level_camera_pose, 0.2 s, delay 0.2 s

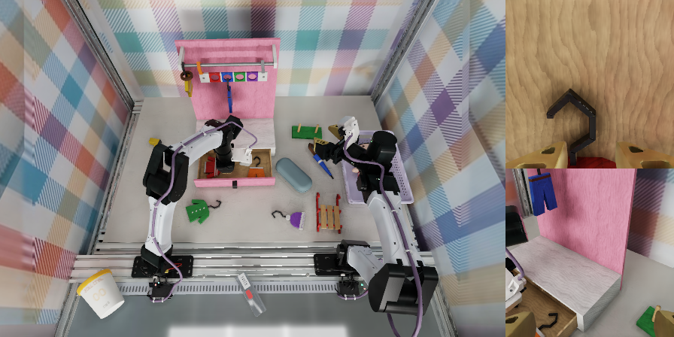R 213 653 489, -64 18 75, 76 0 65, 61. L -105 909 531, 2 100 5, 3 5 -100, 25. Camera 954, 0 87 50, 100 1 0
R553663372436518575576500565061 L474727383502600505503505400025

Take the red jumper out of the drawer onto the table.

R553663372436518575576500565060 L474732383501600502503502400024
